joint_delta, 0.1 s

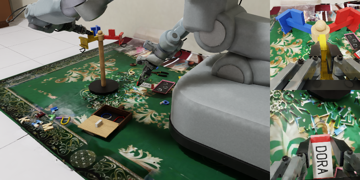R joints -36 63 -63 96 72 -20 62, 331 -7 80, 52 8 -85, 43 -88 18, 35. L joints 10 -54 29 -48 -35 -12 80, 549 98 331, -7 -88 -46, -100 8 -1, 10. Camera -365 993 696, 51 -71 -48, -81 -58 -1

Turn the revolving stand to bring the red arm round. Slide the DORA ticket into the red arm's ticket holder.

R508503454522426492533465 L500502500502501498502490
